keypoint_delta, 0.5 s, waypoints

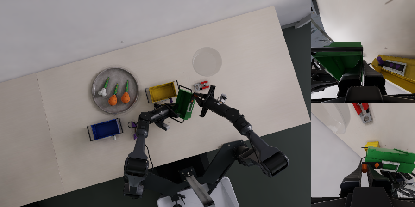R 205 1296 89, -65 61 46, -26 38 -89, 13. L 109 1386 39, 73 60 34, -68 64 36, 3. Camera 1481, 0 100 4, 100 0 0

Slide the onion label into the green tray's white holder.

R503504501493514474500499496 L502501499503497498497503501
